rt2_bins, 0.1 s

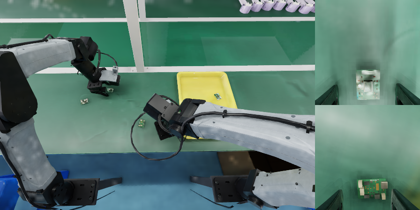R 214 -49 29, 22 9 -97, 35 -94 -1, 50. L 417 225 14, -1 -23 -97, -100 2 0, 61. Camera 57 -5 552, 45 -1 -89, -2 -100 1

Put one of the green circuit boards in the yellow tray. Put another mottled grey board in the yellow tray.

0 128 128 128 128 128 128 124 128 128 128 128 128 128 96
